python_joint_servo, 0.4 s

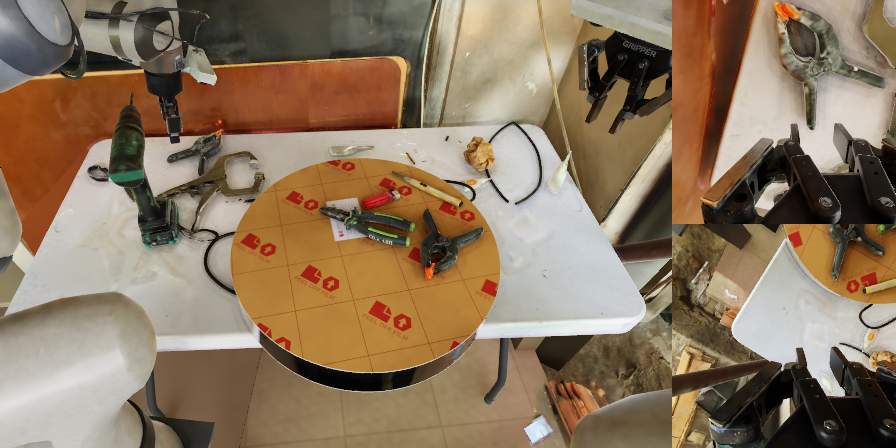R joints 14 -25 -14 -131 -7 106 50, 421 -322 343, -1 -1 -100, 72 69 -1, 31. L joints 28 43 -22 -85 28 120 -124, 680 467 76, -8 13 -99, -86 -50 0, 39. Camera -116 -4 694, 66 7 -75, 10 -100 -1
right.servo_j([0.249, -0.444, -0.247, -2.293, -0.124, 1.857, 0.872])
right.gripper.move(0.031)
left.servo_j([0.495, 0.751, -0.390, -1.486, 0.482, 2.089, -2.165])
left.gripper.move(0.039)

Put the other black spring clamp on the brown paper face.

right.servo_j([0.248, -0.446, -0.247, -2.294, -0.119, 1.864, 0.875])
right.gripper.move(0.030)
left.servo_j([0.472, 0.800, -0.376, -1.453, 0.478, 2.107, -2.203])
left.gripper.move(0.040)
